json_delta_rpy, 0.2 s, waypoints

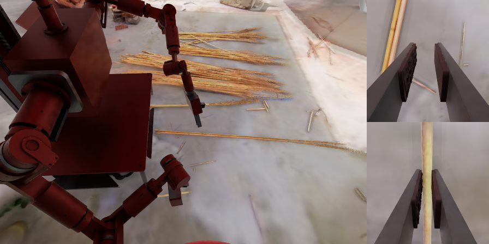R 341 -290 54, 8 3 -100, 9 -100 -2, 9. L 460 33 126, 24 -36 -90, 14 -91 40, 17. Camera 352 -623 951, 3 63 -78, 100 -5 0

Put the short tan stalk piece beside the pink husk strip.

{"right": {"position": {"x": -4.5, "y": 38.0, "z": 13.0}, "rotation": {"roll": 2.1, "pitch": 0.1, "yaw": 16.0}, "grip": 0.05}, "left": {"position": {"x": -1.9, "y": -2.8, "z": -0.1}, "rotation": {"roll": -0.1, "pitch": -0.1, "yaw": 0.0}}}
